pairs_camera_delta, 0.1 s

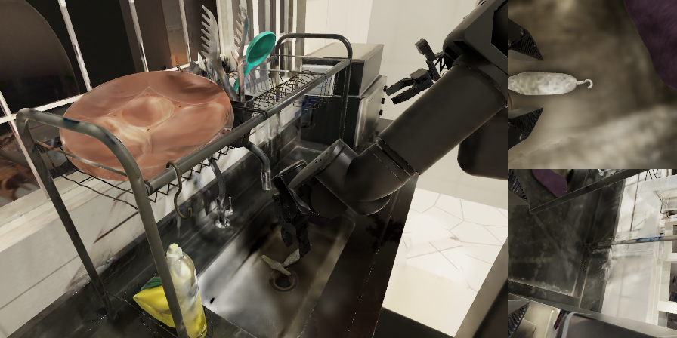R 506 -266 1143, -78 46 42, 18 -48 86, 103. L 142 270 997, 15 80 58, 61 38 -69, 57. Camera 666, -4 -86 -51

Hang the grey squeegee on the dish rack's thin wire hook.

L: position x=+2 y=+11 z=+8 rotation rx=+0.1 ry=+0.2 rz=+0.0 grip=+1
